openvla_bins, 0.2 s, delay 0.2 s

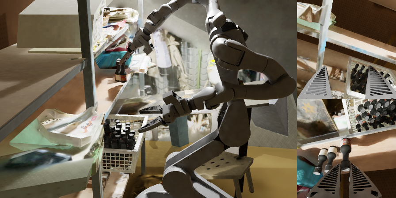R -154 -221 2080, -60 65 47, -35 32 -88, 26. L -35 102 1614, -91 32 27, 2 -62 79, 119. Camera 652, 0 -94 -34

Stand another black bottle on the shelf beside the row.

120 129 135 128 129 128 30 128 128 128 128 128 128 253
